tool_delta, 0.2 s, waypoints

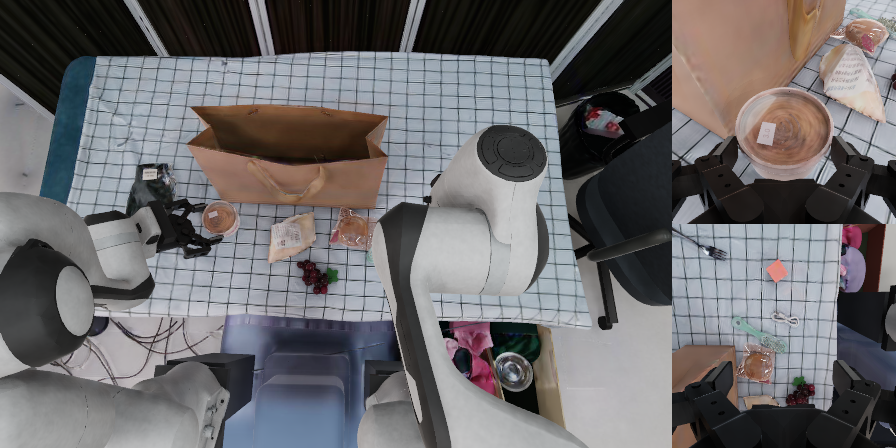R 173 701 176, -1 100 1, -3 1 -100, 85. L -302 958 257, 68 62 38, 48 1 -87, 80. Camera 1026, 0 97 26, 100 0 0

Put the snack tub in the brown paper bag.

L538505468500498498460
